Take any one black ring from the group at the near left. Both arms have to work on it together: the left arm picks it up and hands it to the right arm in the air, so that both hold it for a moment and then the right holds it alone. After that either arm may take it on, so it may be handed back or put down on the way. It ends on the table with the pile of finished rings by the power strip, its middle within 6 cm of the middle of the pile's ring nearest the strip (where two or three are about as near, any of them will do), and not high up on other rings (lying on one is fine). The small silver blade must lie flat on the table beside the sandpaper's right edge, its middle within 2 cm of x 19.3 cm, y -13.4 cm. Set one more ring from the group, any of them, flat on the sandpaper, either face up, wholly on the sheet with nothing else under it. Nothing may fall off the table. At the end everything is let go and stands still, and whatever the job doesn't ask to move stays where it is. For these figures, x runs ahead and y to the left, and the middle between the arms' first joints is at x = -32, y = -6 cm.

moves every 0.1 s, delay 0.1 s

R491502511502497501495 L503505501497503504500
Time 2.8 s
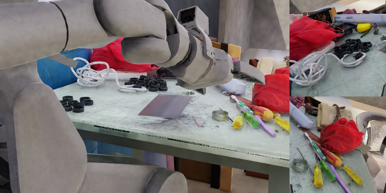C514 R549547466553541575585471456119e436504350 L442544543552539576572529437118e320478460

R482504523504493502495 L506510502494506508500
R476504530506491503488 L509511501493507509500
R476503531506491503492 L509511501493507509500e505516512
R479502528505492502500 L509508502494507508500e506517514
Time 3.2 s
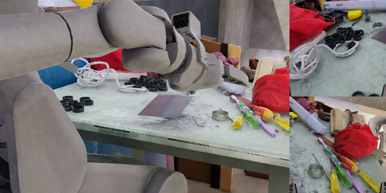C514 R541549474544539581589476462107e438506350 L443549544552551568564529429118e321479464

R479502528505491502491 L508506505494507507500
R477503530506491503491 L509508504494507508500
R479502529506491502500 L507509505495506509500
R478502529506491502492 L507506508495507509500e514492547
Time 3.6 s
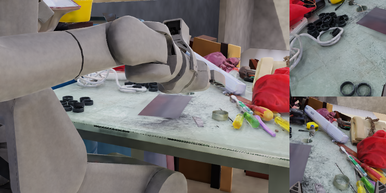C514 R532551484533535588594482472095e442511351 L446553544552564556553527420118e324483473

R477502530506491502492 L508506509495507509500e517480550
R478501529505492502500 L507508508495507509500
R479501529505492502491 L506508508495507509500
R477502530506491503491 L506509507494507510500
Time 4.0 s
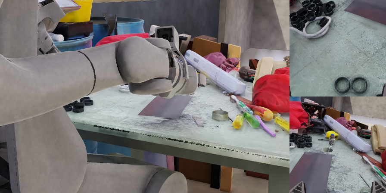C514 R523553495521529593597488482084e447517353 L449557545549575544542524413118e330477491

R478502528506491503500 L506509506494507509500
R479501528506491502492 L503508506494507509500
R478501530506491502492 L501509504493507510500
R479501529505492502500 L501508504494507509500
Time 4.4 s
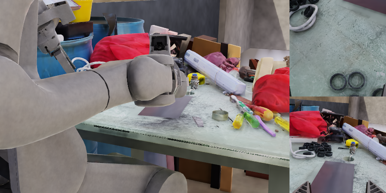C514 R514555506508523597600493493070e452524358 L451562547543585531531519407118e338467505

R479501528506492502491 L498507505494502509484
R477501529506491502491 L497504508494496509484
R479502528505491502500 L503493517496494508493e527520535
R480501528506492502492 L503489521495493509482e532522539
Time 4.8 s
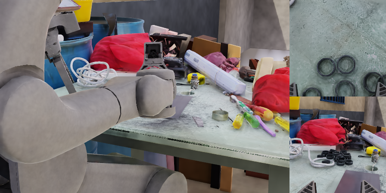C514 R504557517496517598600497504058e457530364 L448569544533592520527511404101e346464513

R481500526506492502492 L504487518494493510482e536518540
R484500522505493502500 L507485516495494509492e538510539
R488499518504495501500 L509483515496496508500e536501535
R492498511502497500500 L510481516499498505500e528494526
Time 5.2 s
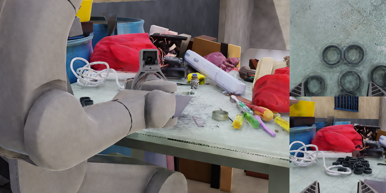C514 R497558526486510598599500514050e462535371 L444572545522596515535506407081e352469521

R497497505 L506482518498496506482e528492524
R498498502 L503486519497494506482
L502491516497494505492
L505488515500496502500
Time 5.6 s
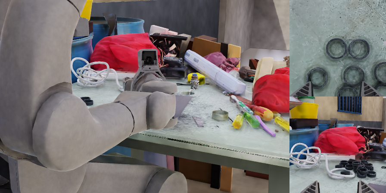C514 R496558527485509598599500516050e463536373 L442572545510599506540502408062e362467530

L506487515501497501482
L501495508499497502482
L502495509499496502492
L501497506498496503500
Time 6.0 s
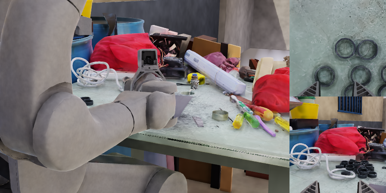C514 R495558528484509598599500516050e463536373 L441571548505600504544501410042e367461534

L502495508498496502500
L502495508499497502500
L500499504499498502500
L504496505
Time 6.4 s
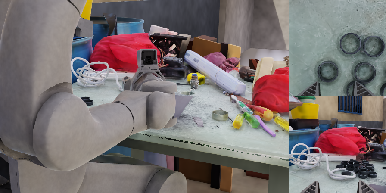C514 R495557528484509598599500516050e463536373 L440572549500600500548500412043e371458536

L502498502
hold
hold
hold
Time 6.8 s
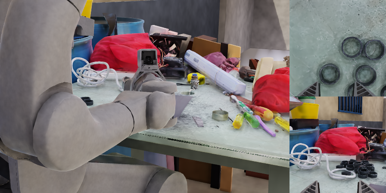C514 R495558528484509598599500516050e463536373 L441571550500600500549500413043e372457536

hold
L502504506
L504507510
L504508509
L502505504e508493503
L500506501e506491502
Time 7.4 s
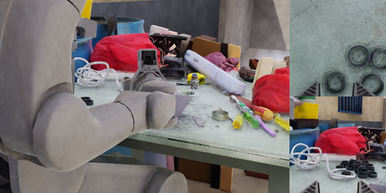C514 R495558528484509598599500516050e463536373 L441574552500600500549500413043e374458537

L506500507
L504503503
L501505500
L501505500e504493501
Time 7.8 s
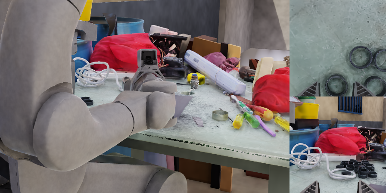C514 R495558528484509598599500516050e463536373 L442575553500600500549500413043e376456538

L501504500e505489501
L506498505
L504500503
L501502500
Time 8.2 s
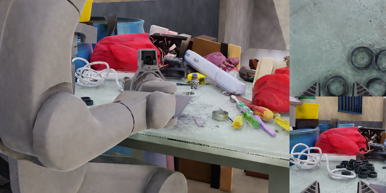C514 R495558528484509598599500516050e463536373 L442577554500600500549500413043e377454538

Le503496501
Le503496500
L504497502
L502499500
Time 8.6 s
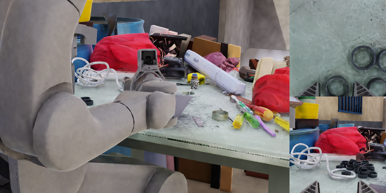C514 R495558528484509598599500516050e463536373 L442578554500600500549500413043e377453538

hold
hold
hold
hold
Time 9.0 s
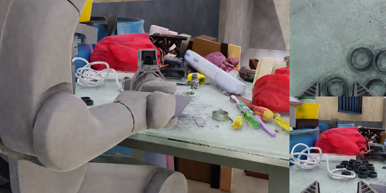C514 R495558528484509598599500516050e463536373 L442577554500600500549500413043e377453538

L500500500500500500480
L500500500500500500480
L500500500500500500491
L500500500500500500494
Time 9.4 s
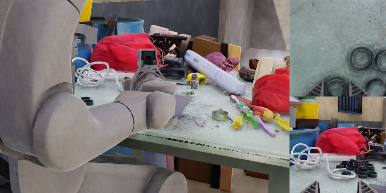C514 R495558528484509598599500516050e463536373 L442578554500600500549500413029e377453538

L500499500500500500494
L500499500500500500494
L501489500500500500504
L502478499
L514471497500503500500
L527470495500506500500
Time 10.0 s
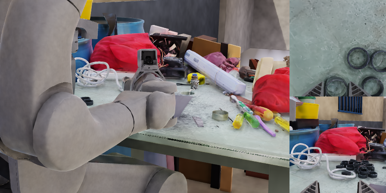C514 R495558528484509598599500516050e463536373 L444572553501600500549500413029e379450538

L534478495501507500500e535475504
L534486495501507501500e538476503
L541484499502507499500
L524492497500504499500
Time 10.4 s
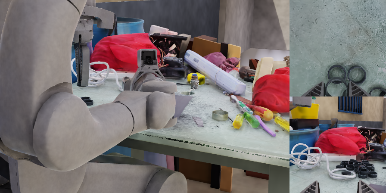C514 R495558528484509598599500516050e463536373 L456565551500600500541500409029e390443540

L522494494500505500500
L528493492500506501500e534484496
L535492489499508500500e540482494
L525491500501505499500
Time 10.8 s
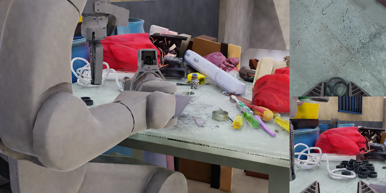C514 R495558528484509598599500516050e463536373 L467563548500600499534499406029e401439540

L522493497501504500500
L528492494501506501500
L532492491500507500500
L520496494500505501500
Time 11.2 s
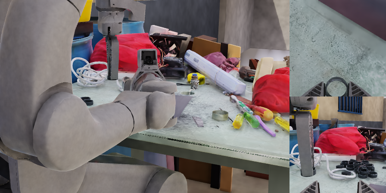C514 R495558528484509598599500516050e463536373 L479559547501600501527500404029e412436538

L514498495500504501500e522489490
L516497495500504500500e522487489
L520492499501503499500
L515494499500502500500
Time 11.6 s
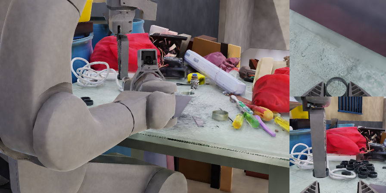C514 R495558528484509598599500516050e463536373 L486558545500600500521500402029e421433535

L510496498500502500500
L507499498500502501500e513490490
L506499498e514487488
L510494501501502499500
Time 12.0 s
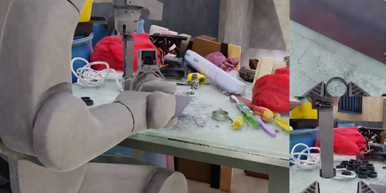C514 R495558528484509598599500516050e463536373 L489558544499600499518499402029e426432533

L508496501
L506498499e509490491
L504499498e511488488
L509494502501501499500
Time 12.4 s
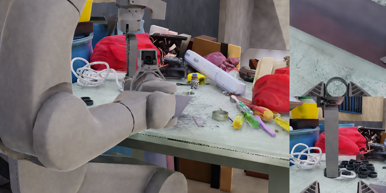C514 R495558528484509598599500516050e463536373 L491557543500600499517499401029e429429530

L506496502
L501499501
hold
hold
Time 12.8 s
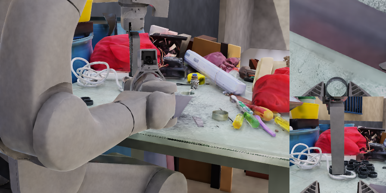C514 R495558528484509598599500516050e463536373 L493556544501600500516500401029e431427528

R498498513
R497497524
R499495526
R501496519
R501498515
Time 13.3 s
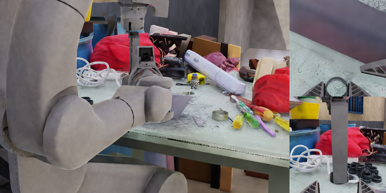C514 R493557535483509598599500517050e463538378 L493556544500600500516500401029e431427528

R500501514
R500501513
R501500510
R501500508
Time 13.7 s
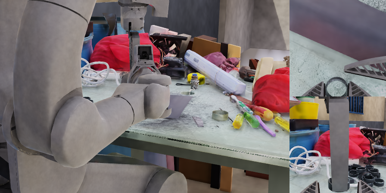C514 R493557540484509598599500517050e464539382 L493556544500600500516500401029e431427528

R501500507
R501500506
R501500505
R501501505
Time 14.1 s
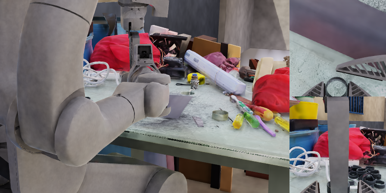C514 R492557543484509598599500516050e464539384 L493556544500600500516500401029e431427528

R501501506
R501500505
R501500502500500500476
R501500501500500500476
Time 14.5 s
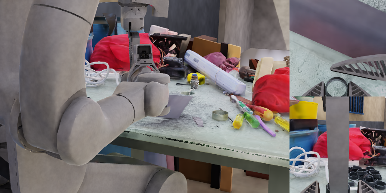C514 R492557544484509598599500516043e465539386 L493556544500600500516500401029e431427528

R501500500500501500491
hold
hold
hold
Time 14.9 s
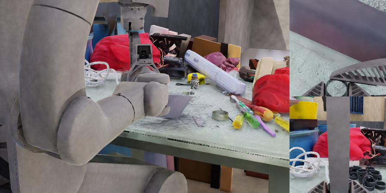C514 R492557545484509598599500516030e465539386 L493556544500600500516500401029e431427528

R501500500500500500506
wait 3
L500500500500500500514
L500500500500500500514
L500500500500500500510
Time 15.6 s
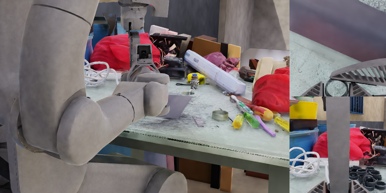C514 R492557545484509598599500516030e465539386 L493556544500600500516500401036e431427528

hold
hold
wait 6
L500500500500500500482
L500500500500500500482
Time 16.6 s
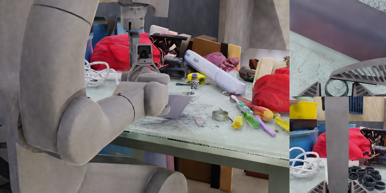C514 R492557545484509598599500516030e465539386 L493556544500600500516500401036e431427528

L500500500500500500492
L500500500500500500494
L500500500500500500494
L500500500500500500494
L500500500500500500504
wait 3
R500501500500500500515
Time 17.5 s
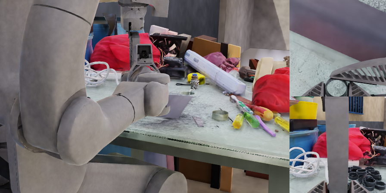C514 R492557545484509598599500516030e465539386 L493556544500600500516500401029e431427528

R500501500500500500515
R500499500500500500509
hold
hold
